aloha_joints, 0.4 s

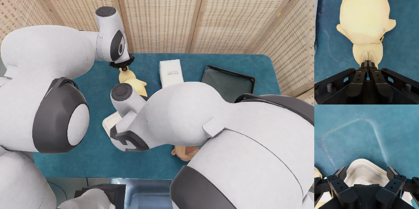R joints 32 22 10 -134 -9 156 114, 374 101 44, 0 0 -100, -94 34 0, 85. L joints -12 30 6 -106 -4 136 109, 636 170 110, 0 0 -100, -37 93 0, 1. Camera 144 -21 842, 37 2 -93, 3 -100 -1
[-0.216, 0.523, 0.101, -1.858, -0.076, 2.374, 1.895, 0.02, 0.564, 0.384, 0.171, -2.347, -0.162, 2.722, 1.997, 1.00]

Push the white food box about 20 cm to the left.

[-0.221, 0.502, 0.102, -1.883, -0.075, 2.376, 1.883, 0.63, 0.564, 0.384, 0.171, -2.347, -0.162, 2.722, 1.997, 1.00]
